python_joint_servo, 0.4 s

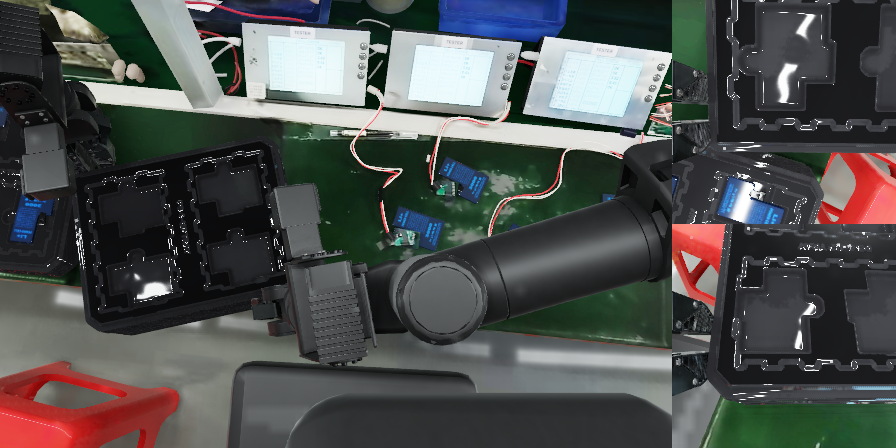R joints -69 -18 105 -123 -138 -6 -67, 210 138 108, 6 35 -93, 29 -90 -32, 16. L joints -91 64 -110 -78 -23 -55 -62, 377 410 111, -14 7 -99, -30 95 11, 16. Camera 148 54 844, 23 2 -97, 8 -100 0
right.servo_j([-1.196, -0.312, 1.824, -2.144, -2.404, -0.110, -1.162])
right.gripper.move(0.016)
left.servo_j([-1.583, 1.114, -1.920, -1.356, -0.402, -0.963, -1.080])
left.gripper.move(0.016)

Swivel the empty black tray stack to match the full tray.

right.servo_j([-1.235, -0.315, 1.787, -2.082, -2.416, 0.000, -1.157])
left.servo_j([-1.572, 1.169, -1.927, -1.387, -0.364, -0.939, -1.078])
